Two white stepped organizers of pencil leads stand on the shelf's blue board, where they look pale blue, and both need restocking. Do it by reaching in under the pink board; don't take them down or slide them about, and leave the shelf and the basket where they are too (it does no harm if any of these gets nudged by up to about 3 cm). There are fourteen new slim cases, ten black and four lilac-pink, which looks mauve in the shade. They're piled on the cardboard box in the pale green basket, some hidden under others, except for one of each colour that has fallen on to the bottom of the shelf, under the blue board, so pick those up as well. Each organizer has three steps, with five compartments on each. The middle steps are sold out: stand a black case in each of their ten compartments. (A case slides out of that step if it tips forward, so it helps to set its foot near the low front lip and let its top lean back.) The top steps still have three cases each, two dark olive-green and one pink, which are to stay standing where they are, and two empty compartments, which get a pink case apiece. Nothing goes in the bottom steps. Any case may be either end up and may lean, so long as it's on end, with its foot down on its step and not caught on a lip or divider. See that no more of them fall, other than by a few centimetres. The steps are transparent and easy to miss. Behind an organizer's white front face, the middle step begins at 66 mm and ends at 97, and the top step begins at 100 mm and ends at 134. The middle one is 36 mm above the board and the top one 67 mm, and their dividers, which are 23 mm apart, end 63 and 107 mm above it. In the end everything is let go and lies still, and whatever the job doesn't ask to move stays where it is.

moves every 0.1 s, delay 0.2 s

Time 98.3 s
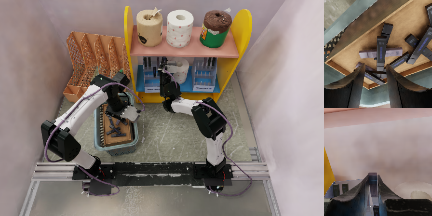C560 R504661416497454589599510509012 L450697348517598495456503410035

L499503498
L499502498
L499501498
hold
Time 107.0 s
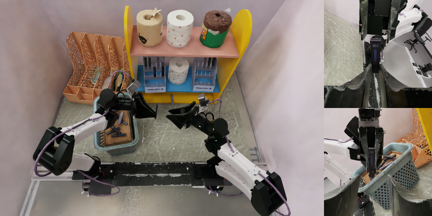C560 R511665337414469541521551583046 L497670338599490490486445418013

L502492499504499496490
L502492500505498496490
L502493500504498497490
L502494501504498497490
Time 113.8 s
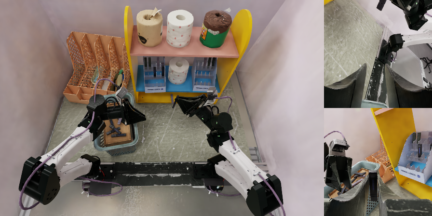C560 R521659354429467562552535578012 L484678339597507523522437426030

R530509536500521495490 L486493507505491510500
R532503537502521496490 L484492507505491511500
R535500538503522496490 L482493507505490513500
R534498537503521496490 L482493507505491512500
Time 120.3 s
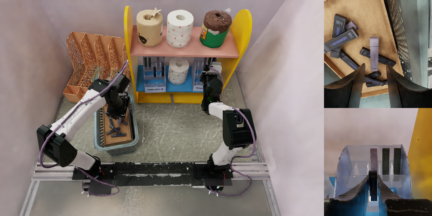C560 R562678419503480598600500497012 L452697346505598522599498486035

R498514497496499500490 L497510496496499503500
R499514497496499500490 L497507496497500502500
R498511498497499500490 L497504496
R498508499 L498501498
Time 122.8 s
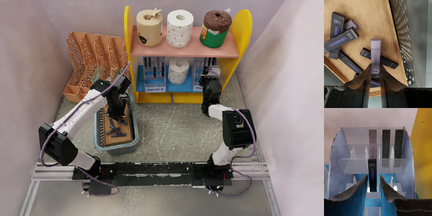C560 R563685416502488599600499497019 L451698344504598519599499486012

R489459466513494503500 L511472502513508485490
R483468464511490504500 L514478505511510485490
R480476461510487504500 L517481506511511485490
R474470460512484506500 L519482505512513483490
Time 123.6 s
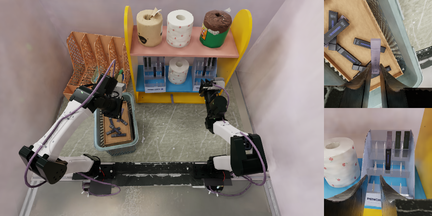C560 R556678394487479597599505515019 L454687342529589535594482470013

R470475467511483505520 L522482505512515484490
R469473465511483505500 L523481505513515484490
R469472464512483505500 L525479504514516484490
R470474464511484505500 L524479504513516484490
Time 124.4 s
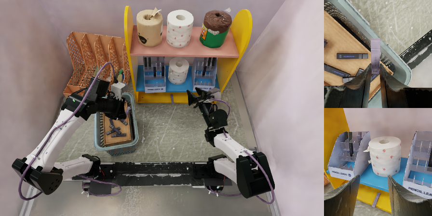C560 R539674376458470586588510547046 L462681341555574538578470445013

R472477460510483504500 L529475501514518483490
R474477462510484505500 L528476500514517484490
R474477461509483505500 L529476499514518483490
R474479460508482505500 L529475498514519483490
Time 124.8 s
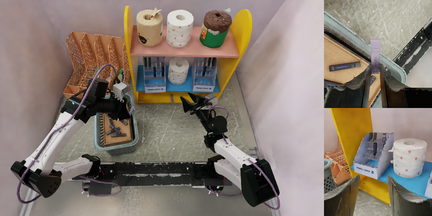C560 R529672365444466575578509562046 L467679341567565536567467434013

R477480464508484504500 L528476497513519483490
R477480461508482504500 L529474496514520482490
R476481460507481504500 L529474495515521482490
R480482464506483504500 L526475495514520483490
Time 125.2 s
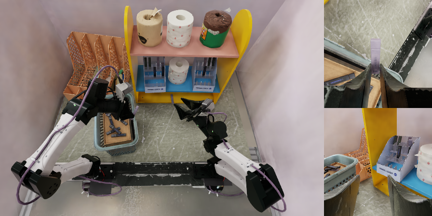C560 R521670354432461563565508575046 L472677340577555531555466424013

R480480462507482504500 L526473494515521482490
R480481461506480504500 L527474492516523482490
R483483467506483504500 L523477493514520484490
R483481467505483504500 L522477493514521484490
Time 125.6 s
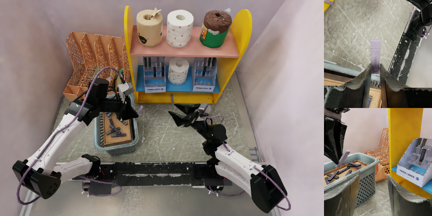C560 R514669344422460548550507586046 L477674340587544523540467414013

R485479469505484503500 L521478493514522484490
R487480473505486503500 L519481493513520486490
R487476484505490503500 L518484493513520486490
R486472492504493504500 L516484493513520486490
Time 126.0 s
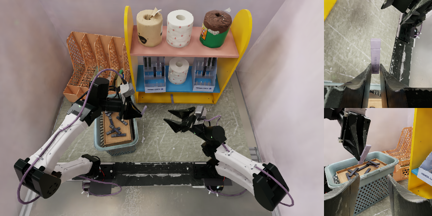C560 R508668335415460534534507594046 L482670338594532513523472407013

R486469498504495504500 L515485493513519487490
R491473499504497505500 L512487495510516489490
R497476499505499505500 L512486494510516489490
R501476496505500506500 L512486493511517489490
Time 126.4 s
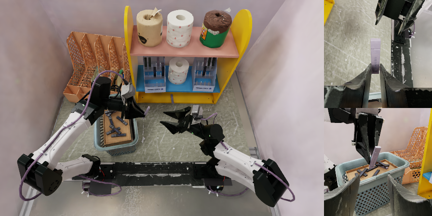C560 R504667333412461527526507596046 L485669338597523503508478403013

R502474496506500506500 L512486493511518489490
R502474496506500506500 L510488492510516490490
R502474497506501506500 L511489492509515491490
R502476497506501506500 L512488492508514492490
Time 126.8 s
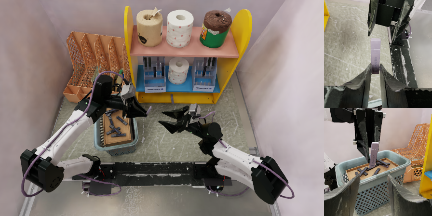C560 R503667333411462527526508596046 L488667337598517494496485401013

R503483498504501505500 L511490493507513493490
R503491501502501503500 L508491495505510494490
R502497503 L505489495505507495490
R501499503 L504488495505506495490
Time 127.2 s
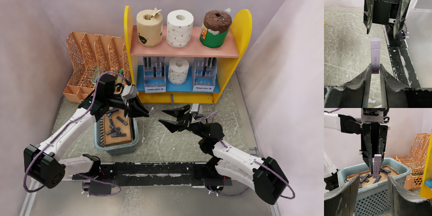C560 R503661332413457524524504597046 L490667337598514486488488401013

R500500503 L504489495504506496490
R500501503 L503489495504506496490
R500502503 L503491495503505497490
R500503502 L502492498503503497490
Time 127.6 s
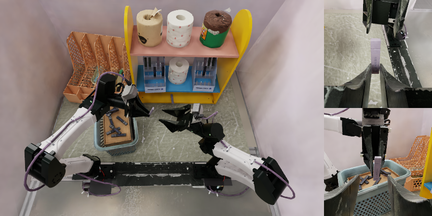C560 R503660332414456524524504597046 L491667337598512485486490402013

R500503501 L502493500502502498490
R500503501 L501495501
R500503501 L500497501
R500503501
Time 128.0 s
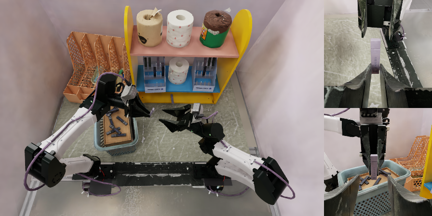C560 R503660332414455524524504597046 L491665335598510480481493402013

R500503501
R500503501
R492498503499499499500
R485494504499497499500
R484493504499497499500
R484492502500497499500
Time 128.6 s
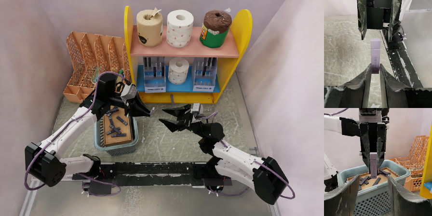C560 R503660332414455524525504597046 L491664335597510480480494402013

R486494500500497499500
R488490498501497500500
R489492500
R489496500500497499500
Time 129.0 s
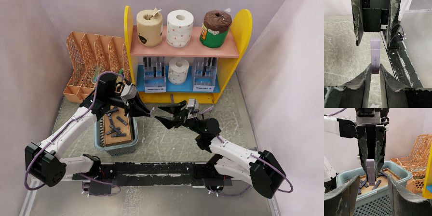C560 R498658334413457523523506597046 L491664335597510480480494402013

R489497500
R490497499
R490496497
R491496497
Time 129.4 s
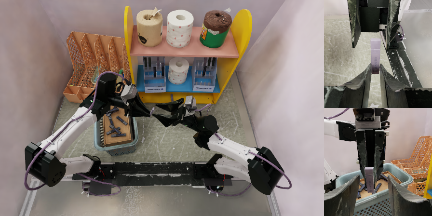C560 R496657336413457522522506597046 L491664335597510480480493402013

R493498498
R495500499
R496500498
R496500498
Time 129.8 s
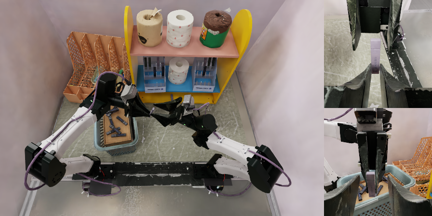C560 R494655335412457521520506598046 L491664335597510480480493402013

R497500498
R497500498
hold
hold
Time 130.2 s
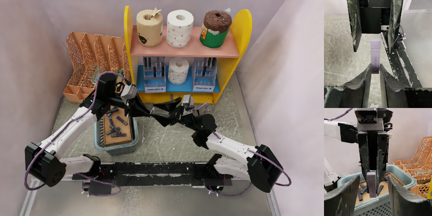C560 R494656335412457521520506598046 L491664335597510480480493402013

hold
hold
hold
R500500500500499500460
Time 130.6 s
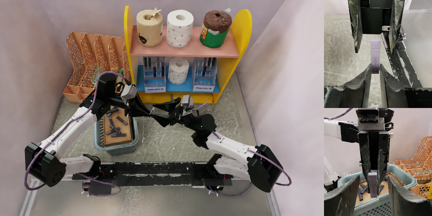C560 R493656335412457520520506598046 L491664335597510480481493402013

R500499500500499500460
R500500500500499500473
R501499500500499501495
R501499500500499501495
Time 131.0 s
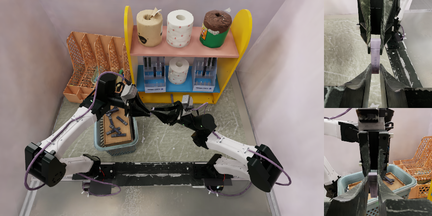C560 R493656335412458520520506598012 L491664335598510480481494402012

R500499499500499501495
hold
hold
L501500500501500500519
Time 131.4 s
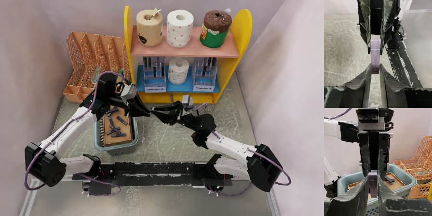C560 R493656335412457520519506598012 L491664336598510480481493402012

L501499499501500500519
L501500499501500500517
R501499498
R511503497501502500490 L491500502501495500500
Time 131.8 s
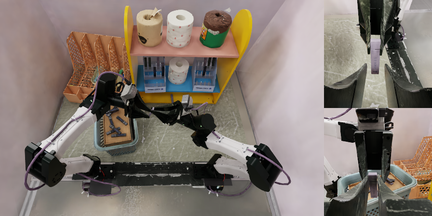C560 R493656335412457520519506598012 L491664336598510480481493402029

R520507496501504501490 L481501505502491500500
R532508505503512503490 L471504509503484502500
R539510515504518504490 L465511511502479505500
R529508517504516504490 L474517508499483506500
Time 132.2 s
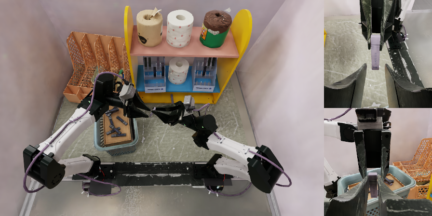C560 R496655334413456521521505598013 L489662336598510485485497401030

R529506526503520504490 L479524509497484511500
R530504531503522504490 L482529510496484515500
R528505530502521503490 L484529511496485514500
R530504532502521503490 L481522510498485516500
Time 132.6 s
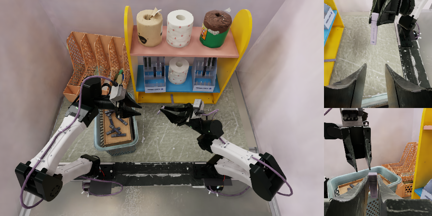C560 R504656338418451530533502594013 L481662338599514502502501400030

R532503534502521503490 L479517510501486517500
R531504534501521503490 L479514509501488516500
R532506537499521502490 L478516509501489517505
R532506537499521502490 L477519509500490518505
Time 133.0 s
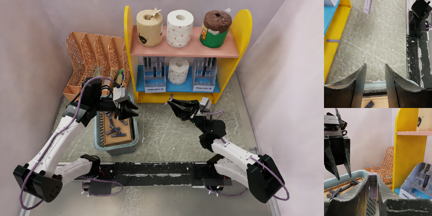C560 R512655347427447542550501587013 L477667340595528514515500401030

R535505539499522502490 L477517509500491518500
R536503539499522502490 L476517510499491518500
R536500538499521502490 L475519511498492518500
R538495539500521503490 L474520512498492518500
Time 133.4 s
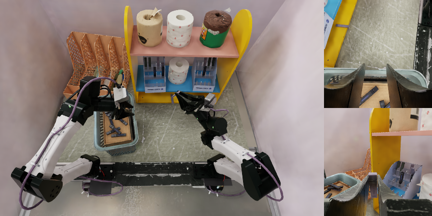C560 R521656358436446555564502577013 L472669342588541523523505403035

R530493530501517502490 L479517509498494514500
R529493529501516502490 L479517509498494514500
R531494530501517502490 L477516509498494515500
R536493536501519502490 L474515512498494517500
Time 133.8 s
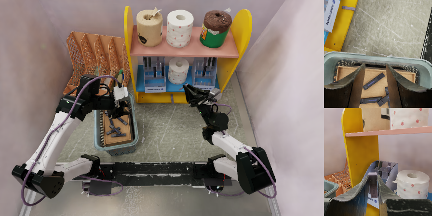C560 R529656369447446566576505565013 L466672344580553528529508405035

R530495529501516501490 L478513510498495513500
R531495527501516501490 L477513509498495514500
R533493528502517501490 L475514508498495515500
R538492534502520501490 L473512510498494516500
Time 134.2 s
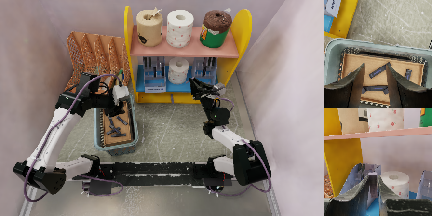C560 R537655378457446572584506554013 L461674347571563532533511406035

R531495528501517501490 L477511509498495513500
R532496527501518501490 L476513508497495515500
R534495527501520500490 L474513508497496516500
R538494531502522500490 L473512509497495517500
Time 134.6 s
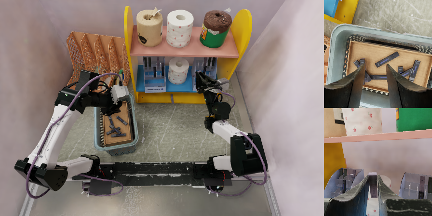C560 R545654387468445577590507543013 L455676349561571535536515408035

R541497534501524500490 L471512508496496519500
R540499534501525499490 L471511507495497521500
R536499530501524499490 L473510506495497519500
R525503525499518499490 L476511505494498518500
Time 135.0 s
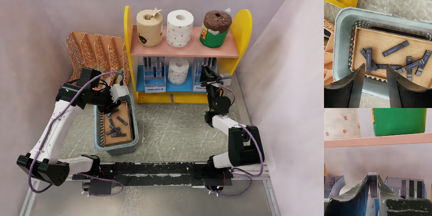C560 R553653397481444581596506527013 L449677351548580536537519409035

R515507520498513499490 L478511503494498516500
R509509517498509499490 L481509504495499514500
R505510515497506498490 L484508503495499512500
R504508512498505498490 L487507502496500510500
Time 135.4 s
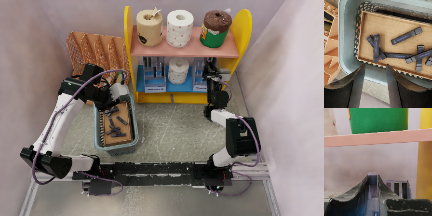C560 R558654405492445583599506513013 L443679353534588534536521409035

R502505509499504499490 L490507502496500508500
R501505508499503499490 L492507502496500506500
R500506507498503499490 L494507503496500504500
R498505507 L494506503496500504500
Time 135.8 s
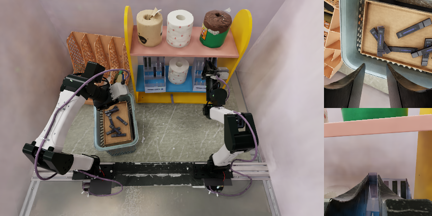C560 R559657409494447584599506511013 L439680354527591533536522409035

R497504507498502499490 L494506504496500504500
R498505506 L495506503497500503500
R499505504 L496506501497500502500
R500504503 L496505500497500502500
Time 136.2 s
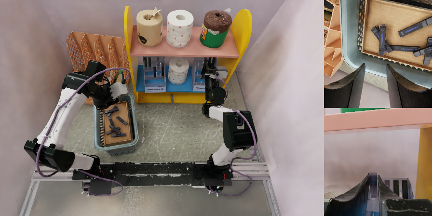C560 R558658410494447585599506511013 L439680355525592531535521409035

R500503502 L496505500497500502500
R501503502 L496505500498500502500
R501503502 L496505500
R501503502 L497505500
